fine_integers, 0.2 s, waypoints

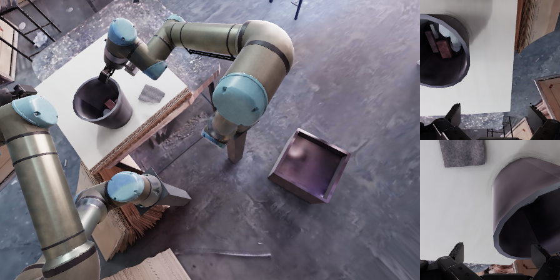R 413 59 285, 49 39 -78, -49 86 13, 88. L 369 341 425, 50 0 -87, 1 100 1, 88. Camera -314 10 990, 30 -11 -95, -62 -78 -10
41293,5886,28487,-5804,24363,3750,8760,36868,34051,42506,96,26224,63,8760

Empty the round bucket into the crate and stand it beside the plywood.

41320,5953,28302,-5829,24384,3761,8600,36868,34051,42506,95,26224,63,8760
